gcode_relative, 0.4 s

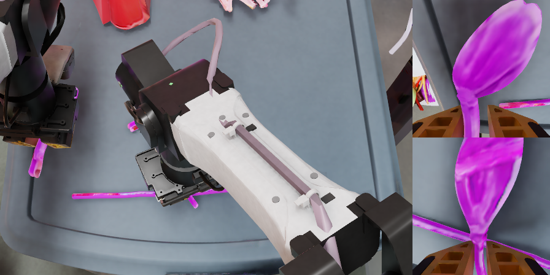R 380 2 26, 0 0 -100, 40 -91 0, 8. L 430 177 67, -9 1 -100, -7 -100 0, 16. Camera 154 5 718, 39 -4 -92, -2 -100 4

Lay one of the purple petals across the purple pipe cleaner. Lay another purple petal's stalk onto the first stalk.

T1 G91 G1 X-0.3 Y1.7 Z-0.3 A0.3 B0.0 C0.2 S0.0
T2 G91 G1 X0.0 Y0.0 Z0.0 A0.0 B0.0 C0.0 S0.0
